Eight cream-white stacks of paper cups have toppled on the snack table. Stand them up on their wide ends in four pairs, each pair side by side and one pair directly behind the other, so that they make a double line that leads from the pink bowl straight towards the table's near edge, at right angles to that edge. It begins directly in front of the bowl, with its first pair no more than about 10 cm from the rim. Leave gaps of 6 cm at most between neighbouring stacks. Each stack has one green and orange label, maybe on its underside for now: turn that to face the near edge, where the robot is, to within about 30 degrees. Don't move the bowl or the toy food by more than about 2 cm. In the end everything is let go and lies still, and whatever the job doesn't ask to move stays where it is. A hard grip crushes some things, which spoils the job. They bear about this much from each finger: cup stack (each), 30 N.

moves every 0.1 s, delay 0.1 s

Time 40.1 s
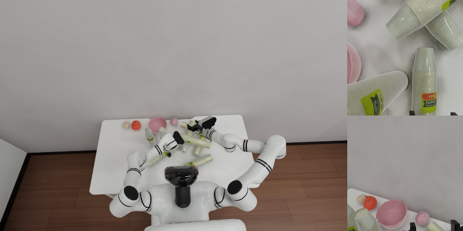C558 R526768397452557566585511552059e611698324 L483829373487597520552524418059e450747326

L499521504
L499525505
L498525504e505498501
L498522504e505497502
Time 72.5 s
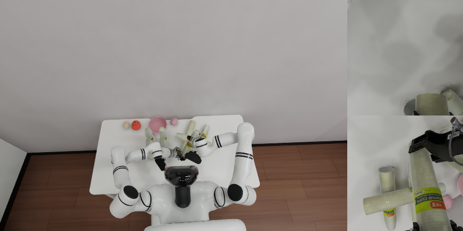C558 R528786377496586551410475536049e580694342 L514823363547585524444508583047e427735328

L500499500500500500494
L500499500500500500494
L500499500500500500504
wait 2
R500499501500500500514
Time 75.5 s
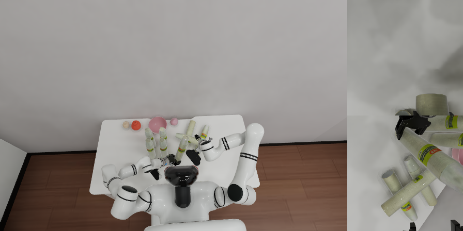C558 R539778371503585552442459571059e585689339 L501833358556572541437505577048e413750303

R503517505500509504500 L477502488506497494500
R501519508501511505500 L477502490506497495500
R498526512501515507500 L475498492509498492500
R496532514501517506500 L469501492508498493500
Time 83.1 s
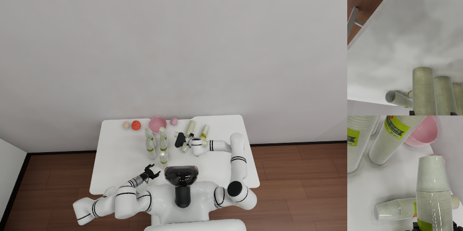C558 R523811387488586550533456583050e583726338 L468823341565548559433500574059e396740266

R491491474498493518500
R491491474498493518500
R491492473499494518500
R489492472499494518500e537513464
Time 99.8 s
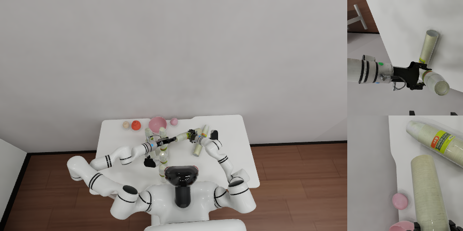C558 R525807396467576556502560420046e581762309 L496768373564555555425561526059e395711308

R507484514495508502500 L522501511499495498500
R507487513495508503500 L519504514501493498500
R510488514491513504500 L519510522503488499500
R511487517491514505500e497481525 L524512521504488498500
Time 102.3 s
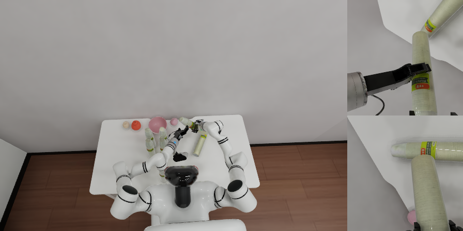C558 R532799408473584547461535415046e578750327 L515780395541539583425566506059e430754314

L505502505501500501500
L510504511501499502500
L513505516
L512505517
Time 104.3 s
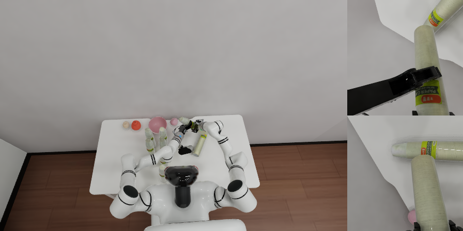C558 R532799408473584547461536415046e579749327 L522786409540539583424565506050e439749322

L500499501500500500488
L499499501500500500494
L499499501500500500494
L499499500500500500494
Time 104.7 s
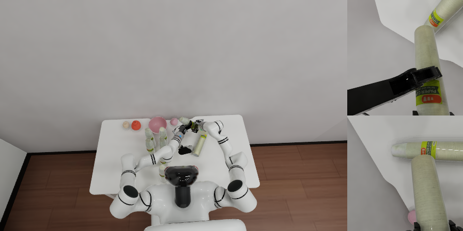C558 R532799408473584547461536415046e579749327 L523786409540539583424565506049e439749323

L500499500500500500504
hold
hold
R500500500500500499514
R500500500500500499514
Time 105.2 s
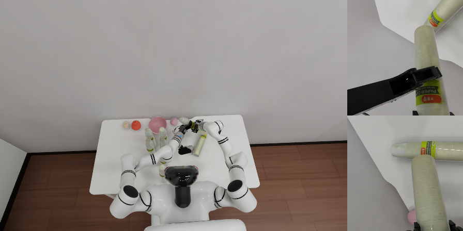C558 R532799408474584547461536415050e579749327 L522786409540539583424565506049e439749323

R500501500500500500510
hold
hold
hold
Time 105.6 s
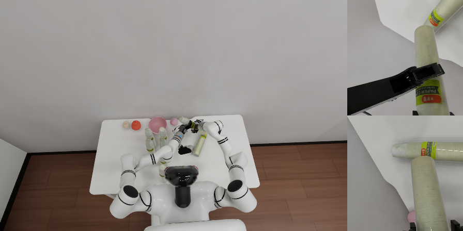C558 R532799408474584547461536415059e579749327 L522785409540539583424565506049e439749323

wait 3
R500499499
hold
R502494497
R503490494
R505484492
R506482491
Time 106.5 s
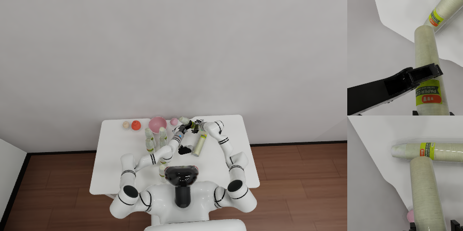C558 R533796406474584547462535415059e580749327 L522785409540539583424565506049e439749323

R507481491 Le499494505
R506481491 Le499493506
R506483492500499500500 L492496505501500503500
R505485492500499499500 L486493508501500505500
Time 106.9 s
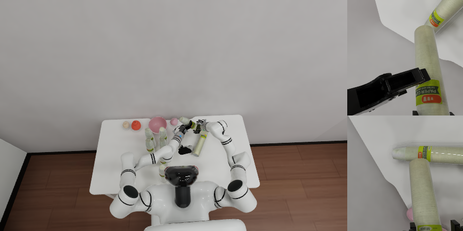C558 R536789402473584546462535414059e582748327 L522785409540540583423563507049e437746325

R505490494501498498500 L478484509501500506500
R503493496501496497500 L474477507501501506500
R503497498500497498500 L482483506501501504500
R501500499500497497500 L485482501500502502500
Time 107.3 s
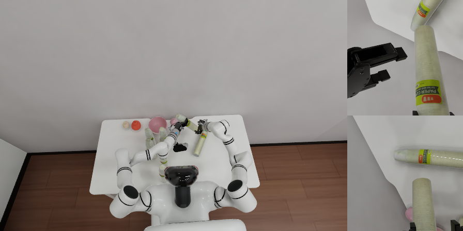C558 R537786400474585546467537413059e584746328 L513779411537542583418557508049e430738328

R501502498500496497500 L483476495499504502500
R502502498500495496500 L478469497499504502500
R503504498500495496500 L478469495499504502500
R502506499500494495500 L479469493499504501500
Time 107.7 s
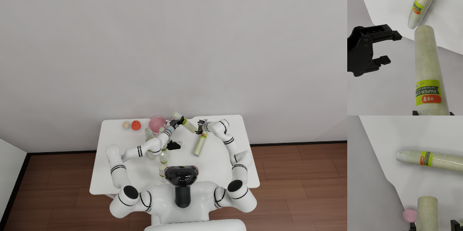C558 R538787399475586545475539411059e584746328 L506768408541545579417554513049e421728329

R502507499500494495500 L480470492498504501500
R501503500500497497500 L486481496
R500504500500496497500 L486480495499502500500
R501506499501494495500 L483477490498504501500
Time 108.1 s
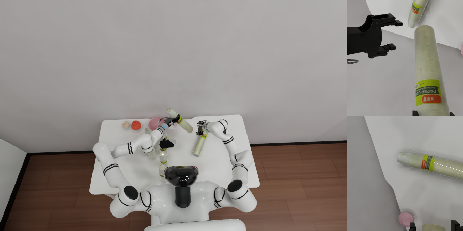C558 R538790399477587543483540410059e585745329 L501759405546547575417554516049e412714326

R501507499501494495500 L478470491499504501500
R501504500500496497500 L485481495
R502504499500496496500 L484481494499502501500
R501505498500494495500 L481478488497504501500e485452477
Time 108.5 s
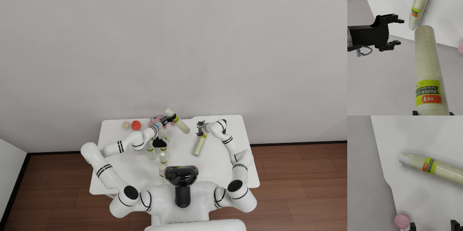C558 R538792399479588542492541409059e585745329 L495750400550549572418553521049e405701320

R501506498500494494500 L476472489498504501500
R501503500501496496500 L482482495
R501503499501496496500 L481483495498501501500
R501504498501495495500 L478481488497504502500
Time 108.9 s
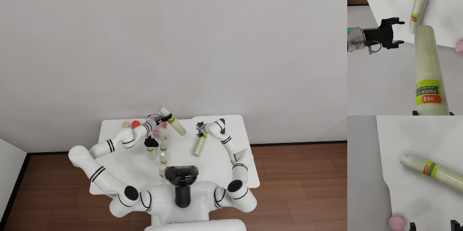C558 R539794398482589541502542409059e584744329 L489743395554552566418551527049e401685311

R501505497500494494500 L474474494499501500500
R500502499500496496500 L481478498499499498500
R501501500 L489490499497498498500
R502503498500497497500 L482491493496500500500
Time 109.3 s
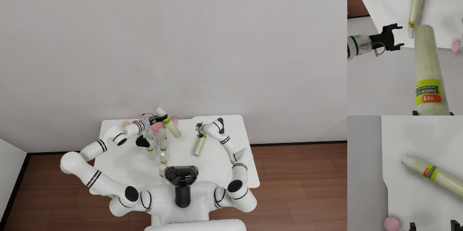C558 R538796397484590540509542410059e584744330 L483735392556553564419549531049e400676301

R502504496501494494500 L473486487497503502500
R502505496501494493500 L468483486496501501500
R501503498500496496500 L477491492496499501500
R500503497500496496500 L477495490497501502500
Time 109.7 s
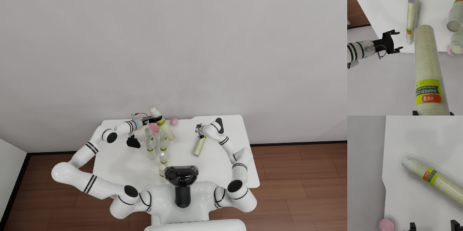C558 R539797396488591540518542411059e584744330 L474729387558556559419546535049e395678294

R500506495501494494500 L473494483498505503500
R500506495501493493500 L470494484497503503500
R499507494500493493500 L471501483498502504500
R500509494501492492500 L471507479500504505500
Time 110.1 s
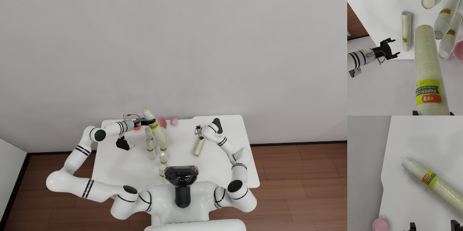C558 R539800394492591540530540413059e583744330 L465726379559560554420540544049e393679286

R500507495501494494500 L478509484499502503500e495504484
R500507496500495495500 L482516485499501503500e494508485
R500509496501493494500 L484523482502504504500
R499509496501494494500 L484525481500503504500
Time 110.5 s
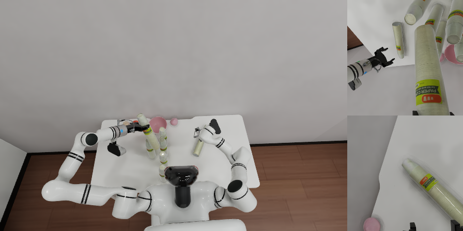C558 R540804392497591540542538417059e582744330 L458732372559562552421532552049e391681279

R500508496500494494500 L489527483500501502500
R500508496500493494500 L493531484502502503500
R501509497501494494500 L493535483502502503500
R500506498501496497500 L496522489
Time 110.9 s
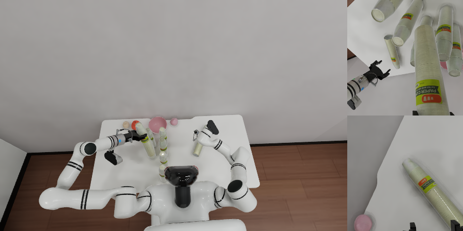C558 R540807391501591541552535422059e582745330 L454743365558563552422524558049e389686272

R500507497500496497500 L499523490501500500500
R501509497501494495500 L500529490503501502500
R502511497501493494500 L500536485502501502500
R501507498500496497500 L500523490e496521491
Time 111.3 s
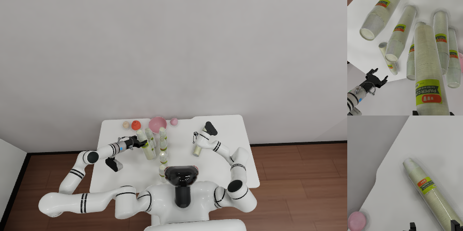C558 R540811389503591542560532426059e582746329 L454754361557562554423517561049e388693268

R501507499500496497500 L501524491501500500500e497523492
R503509498500494495500 L503530491503501501500
R503511497500493494500 L504536487502500501500
R502507498501496497500 L503523491
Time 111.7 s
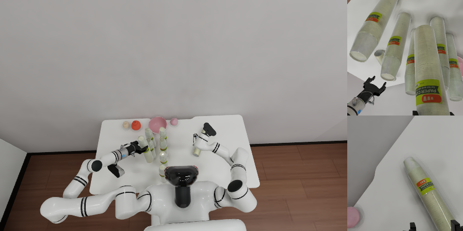C558 R541814389506590543567528432059e582747328 L454765358555561557423511563049e387702264

R502508498501496497500e500506495 L503523491500500500500e500521493
R503510499500494496500 L503531491502501501500e501529491
R503512498500493495500 L506537488502501500500
R504507499500496497500 L505522493
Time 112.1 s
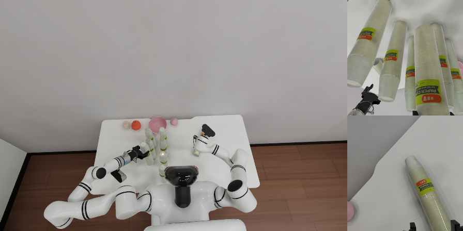C558 R542818388507590544574525437059e582748327 L455777354555560558425505566049e388711260

R504508498500495497500 L503522494500499499500
R505512499500492495500 L503530493502500501500
R506512499500493495500 L504530490501500500500
R506511500501494495500 L504525494
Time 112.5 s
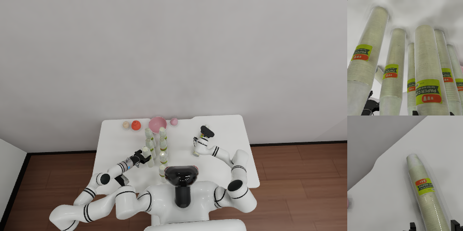C558 R543822388508589545581521445059e583749326 L456786352555558560426501567049e390719257

R507511500501493495500 L503524495499498499500
R506510499500494496500 L503521495
R505506500500496497500 L503515496499500499500
R504506500500496497500 L502513498e506513496
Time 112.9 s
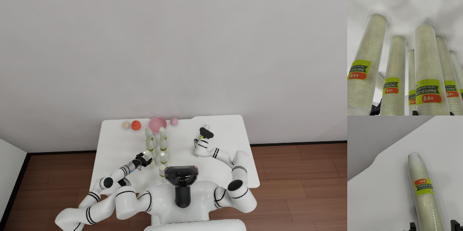C558 R545826388509588546586516452059e584749325 L457793351554558562426498567049e393726255

R504506500501496497500 L502513497498499498500
R505506500501497498500e504495503 L501511497
R504505500500497498500e504493504 L502510497497499498500
R504503501500497497500 L503510497497499498500
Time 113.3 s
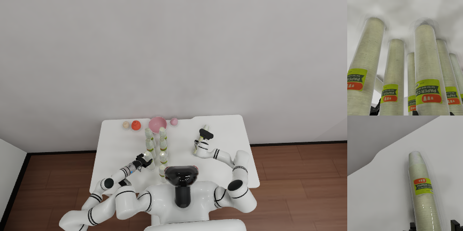C558 R547829387509588547589514456059e585749325 L457797351554557562425499566049e395731253

R502504500500497498500 L503509497
R502504500500497498500 L502509497
R502502500 L502507497
R502501501 L503504497
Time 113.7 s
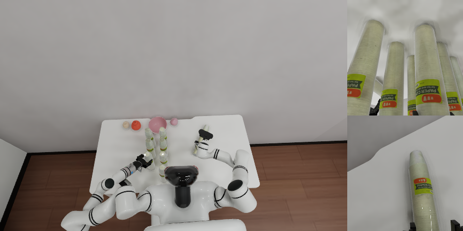C558 R547830387510588547591512459059e586748326 L456800352554557562425499566049e396732253

L503502497
L503502497
L503502497
L503502497
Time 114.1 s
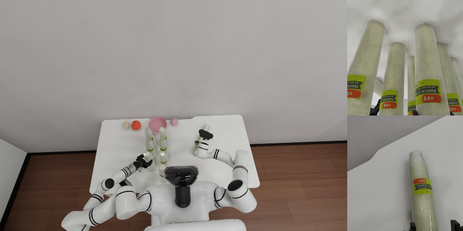C558 R547830387510588547591512459059e586748326 L457800351554557562425500566049e396733253

L502501498
hold
hold
hold
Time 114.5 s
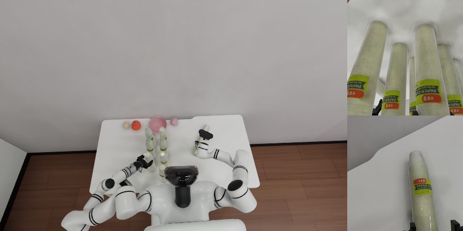C558 R547830388510588547591511459059e586748326 L457800351554558561425501566049e396733253

hold
R498501497498500502500 L500500500500500500514
R496503494495499503500 L500500500500500500512
R494505492493499504500 L500500500500500500508
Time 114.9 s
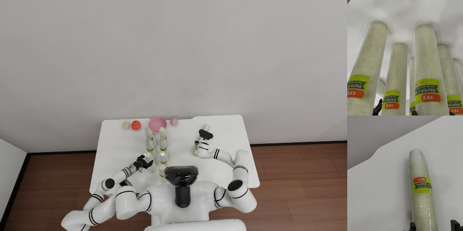C558 R547831386508589544591511460059e586748326 L458800351554558561425501566058e396732253

R493506491492500505500
R493507492491500505500
R493507493492500504500
R495509497495500503500 L498499499
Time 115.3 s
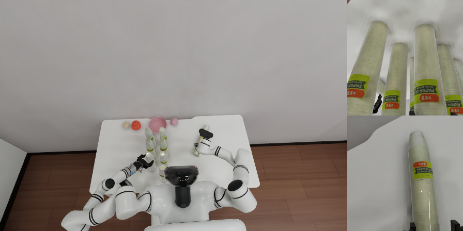C558 R544834382503595533591511460059e586747327 L458800351554558561425501566059e396732253

R496511499496500503500 L496497497
R497516502497500502500 L494495494
R498520506 L493494492
R498519505 L491492490
